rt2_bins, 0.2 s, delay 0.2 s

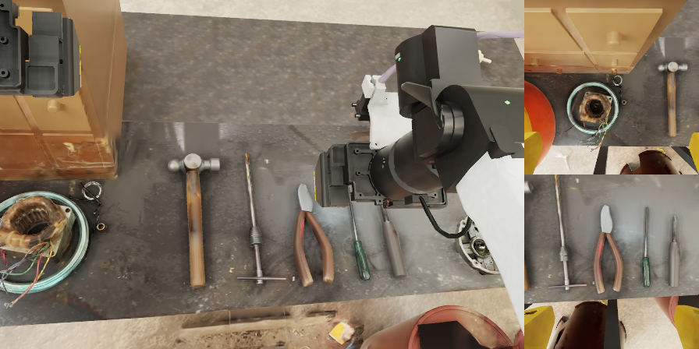R 232 -216 240, 30 -1 -95, -1 -100 1, 79. L 278 159 380, 47 1 -88, 2 -100 0, 94. Camera 1 -4 702, 47 -16 -87, -8 -99 14

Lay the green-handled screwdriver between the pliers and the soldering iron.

1 128 128 128 128 128 128 38 128 128 128 128 128 128 0
